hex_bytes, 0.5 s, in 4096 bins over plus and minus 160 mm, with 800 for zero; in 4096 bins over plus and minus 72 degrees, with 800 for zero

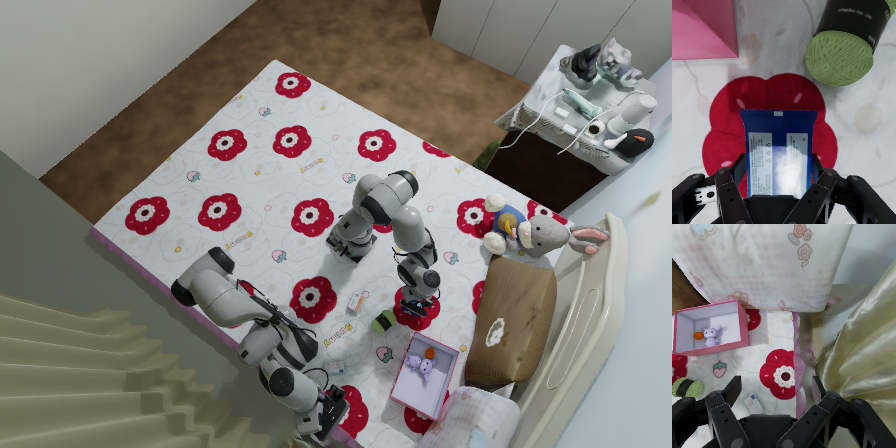R -3 1297 -97, 39 88 -29, -61 1 -80, 90. L 368 1672 348, 1 100 -4, -87 2 50, 80. Camera 1729, 0 91 41, 100 0 0

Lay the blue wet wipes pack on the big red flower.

8008008008008008000007FC80A9348057F78038D3
